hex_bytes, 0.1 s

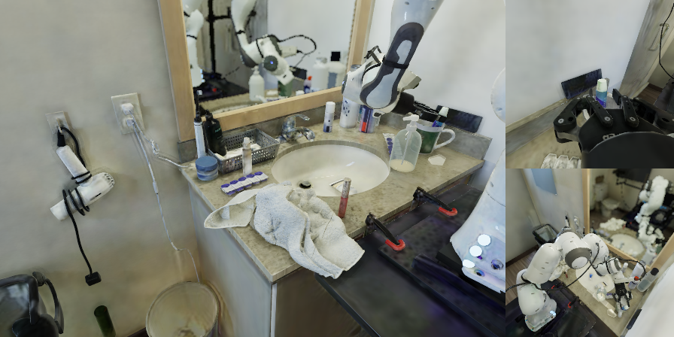R 628 371 956, 95 29 -11, -11 0 -99, 51. Camera 503, -1 51 86, 100 1 0

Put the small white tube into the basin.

7FC8037FD8008008006CE
